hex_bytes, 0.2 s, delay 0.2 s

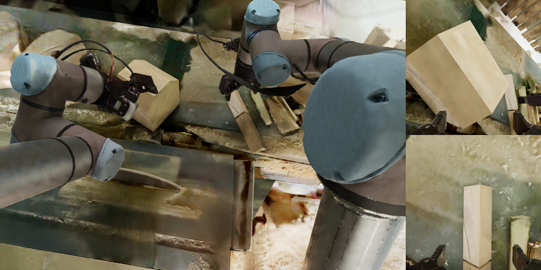R 156 720 562, 0 100 0, 95 0 32, 87. L -128 627 470, 52 75 40, 77 -62 15, 88. Camera 760, 4 87 50, 100 -5 0

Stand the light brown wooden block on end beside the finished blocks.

8008008008008008000017C07E48367DC829840008
